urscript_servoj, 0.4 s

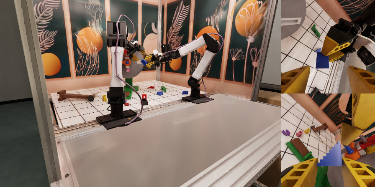R joints 23 66 39 10 -48 -63, 268 -66 249, 33 92 -21, 65 -6 76, 35. L joints -33 104 109 -65 47 3, 278 -23 293, -12 -79 -60, -72 -35 60, 59. Camera -667 608 328, 80 -54 -26, -55 -83 0
servoj([0.4025, 1.1494, 0.6832, 0.1704, -0.8377, -1.1051]) # right
rq_move(158) # right
servoj([-0.5771, 1.8137, 1.8961, -1.1419, 0.8166, 0.0564]) # left
rq_move(92) # left

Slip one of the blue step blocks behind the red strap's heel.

rq_move(187) # right
servoj([-0.6034, 1.8304, 1.8373, -1.0597, 0.7855, 0.0163]) # left
rq_move(89) # left
